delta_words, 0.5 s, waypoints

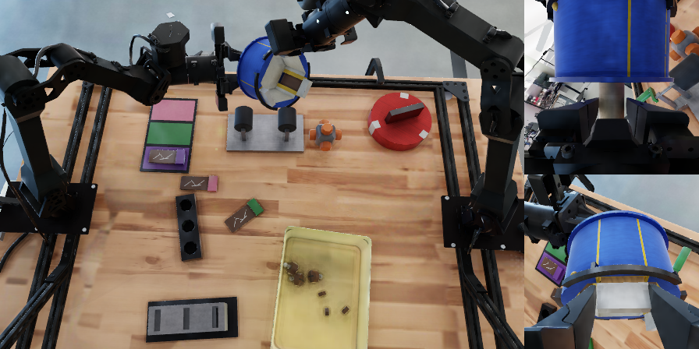R 50 593 489, -47 85 22, 83 35 44, 37. L -27 697 531, 97 16 19, -2 81 -59, 30. Camera 863, -1 93 37, 100 1 0

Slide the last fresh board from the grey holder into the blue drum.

R left 3 down 3 away 5 tipaway 0 close 37 L left 1 away 1 tipaway 0 close 30
